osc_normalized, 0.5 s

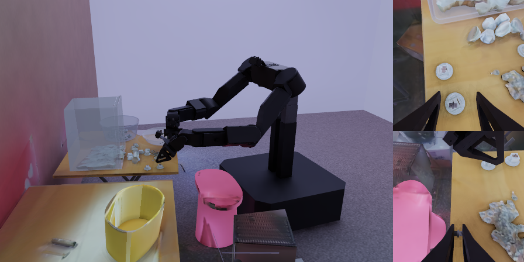R 583 62 45, 18 74 -65, 96 -27 -3, 10. L 694 183 45, 64 -32 -70, -45 -89 0, 48. Camera 1066 1754 772, -32 -88 -34, -94 34 0

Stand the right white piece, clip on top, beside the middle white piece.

[-0.076, -0.592, 0.139, 0.223, -0.049, 0.251, 0.90, -0.002, -0.688, 0.023, -0.078, -0.138, -0.184, 0.00]
